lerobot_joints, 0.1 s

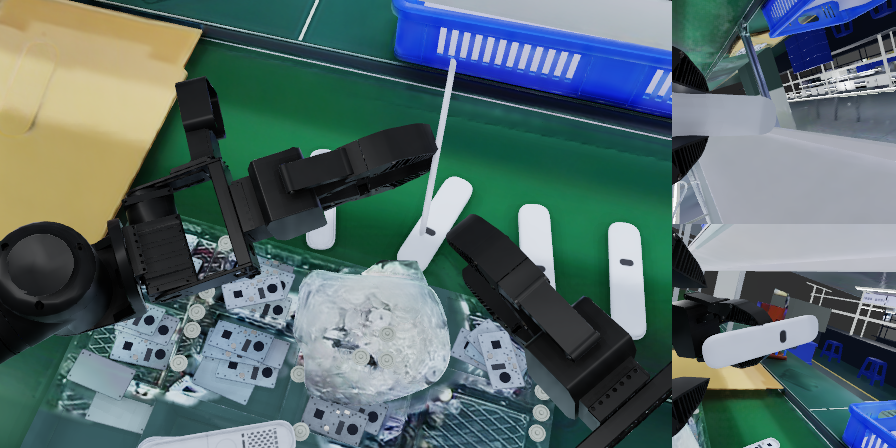R joints -76 -63 100 -141 -140 -29 -3, 438 7 279, 62 78 -10, 17 -26 -95, 72. L joints -32 53 -43 -107 127 16 -15, 523 60 274, 53 -83 18, -36 -2 93, 36. Camera 145 22 762, 50 15 -85, 29 -96 0
{"right_j1.pos": -76.4, "right_j2.pos": -63.1, "right_j3.pos": 99.9, "right_j4.pos": -141.2, "right_j5.pos": -139.8, "right_j6.pos": -28.8, "right_j7.pos": -3.0, "right_grip.pos": 76, "left_j1.pos": -32.2, "left_j2.pos": 52.9, "left_j3.pos": -42.9, "left_j4.pos": -106.6, "left_j5.pos": 127.4, "left_j6.pos": 15.6, "left_j7.pos": -14.6, "left_grip.pos": 38}

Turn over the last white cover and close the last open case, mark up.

{"right_j1.pos": -77.5, "right_j2.pos": -62.5, "right_j3.pos": 99.6, "right_j4.pos": -140.2, "right_j5.pos": -140.5, "right_j6.pos": -26.6, "right_j7.pos": -3.5, "right_grip.pos": 78, "left_j1.pos": -33.5, "left_j2.pos": 51.7, "left_j3.pos": -44.0, "left_j4.pos": -107.6, "left_j5.pos": 118.8, "left_j6.pos": 11.2, "left_j7.pos": -11.5, "left_grip.pos": 26}
